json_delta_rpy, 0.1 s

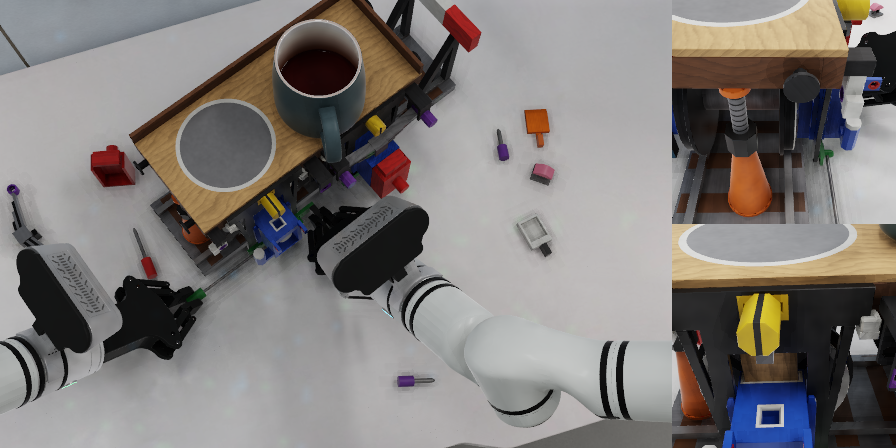R 443 -57 22, 71 29 -64, 38 -93 0, 6. L 394 102 30, 26 -66 -71, -93 -37 0, 10. Camera 166 10 922, 28 -9 -96, -29 -96 0

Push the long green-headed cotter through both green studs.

{"right": {"grip": 0.00}, "left": {"grip": 0.00}}
